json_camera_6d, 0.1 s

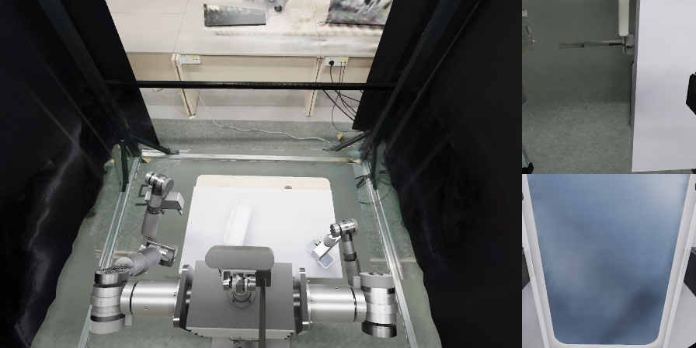R 302 399 1416, -1 56 83, 75 -54 37, 73. L -437 188 1398, 2 57 82, 100 3 -5, 80. Camera 1419, 1 -55 -83
{"right": {"position": [0.302, 0.399, 1.416], "rotation": [-0.656, -0.629, 0.417, 0.754, -0.541, 0.372], "gripper": 0.073}, "left": {"position": [-0.437, 0.188, 1.398], "rotation": [0.052, -0.820, 0.570, 0.998, 0.028, -0.050], "gripper": 0.080}}

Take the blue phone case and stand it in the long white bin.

{"right": {"position": [0.291, 0.376, 1.397], "rotation": [-0.673, -0.652, 0.349, 0.736, -0.546, 0.401], "gripper": 0.060}, "left": {"position": [-0.393, 0.178, 1.382], "rotation": [0.088, -0.830, 0.550, 0.991, 0.016, -0.134], "gripper": 0.073}}
